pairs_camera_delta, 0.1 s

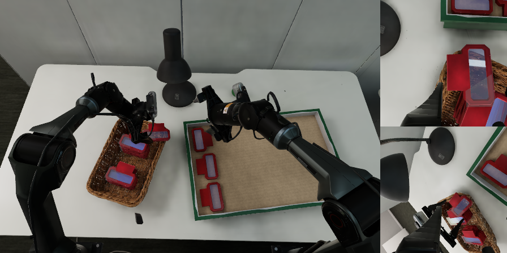R 44 -34 763, -47 -2 88, 39 89 23, 91. L -143 9 875, 41 44 80, 12 84 -53, 87. Camera 889, 1 -46 -89

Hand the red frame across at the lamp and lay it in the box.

R: grip=-1 | L: position x=+7 y=+6 z=+16 rotation rx=+0.8 ry=-0.4 rz=-0.3 grip=+1
